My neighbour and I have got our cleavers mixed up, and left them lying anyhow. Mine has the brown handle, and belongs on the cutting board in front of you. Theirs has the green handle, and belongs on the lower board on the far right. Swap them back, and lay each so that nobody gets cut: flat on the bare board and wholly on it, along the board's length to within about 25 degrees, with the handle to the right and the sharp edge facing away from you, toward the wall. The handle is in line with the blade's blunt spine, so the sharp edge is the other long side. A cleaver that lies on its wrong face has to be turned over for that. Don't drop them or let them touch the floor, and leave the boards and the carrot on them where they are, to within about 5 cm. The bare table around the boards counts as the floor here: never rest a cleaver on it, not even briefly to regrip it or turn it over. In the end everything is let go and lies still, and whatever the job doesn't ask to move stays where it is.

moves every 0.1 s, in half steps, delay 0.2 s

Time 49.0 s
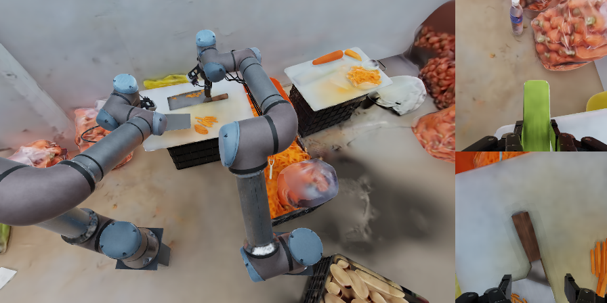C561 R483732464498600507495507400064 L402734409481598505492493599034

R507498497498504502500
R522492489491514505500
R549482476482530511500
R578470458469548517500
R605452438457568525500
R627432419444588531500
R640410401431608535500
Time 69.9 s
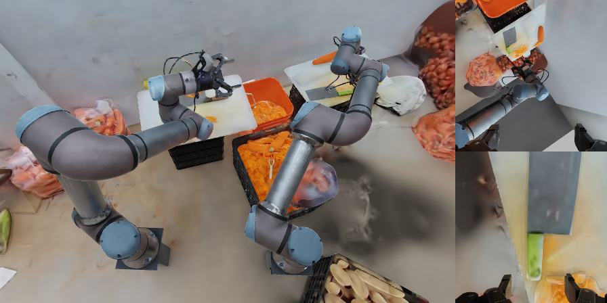C561 R669742496540591510478500597065 L516664427591514540474445579088

hold
hold
hold
hold
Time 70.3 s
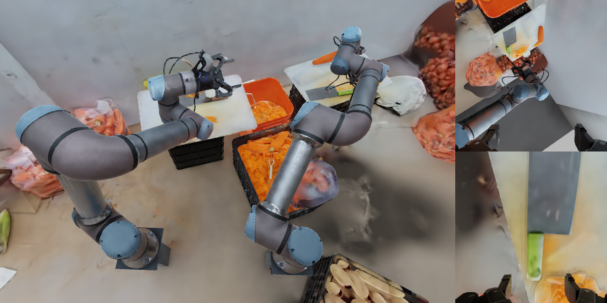C561 R669742496541591510478500597065 L516664427591514540474445579088

hold
hold
hold
hold
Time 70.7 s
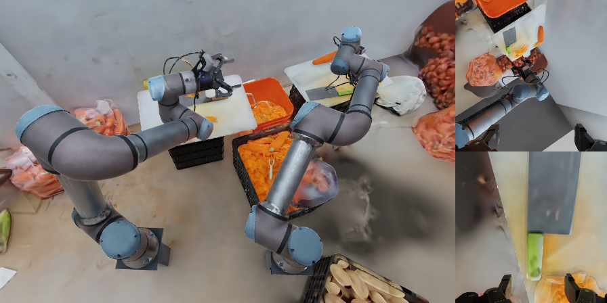C561 R669742496541591510478500597065 L516664427591514540474445579088

hold
hold
hold
hold
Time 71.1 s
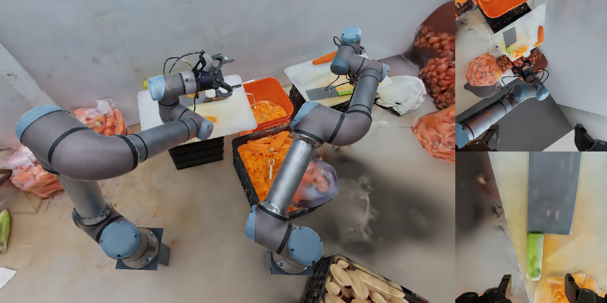C561 R669742496541591510478500597065 L516664427591514540474445579088

done
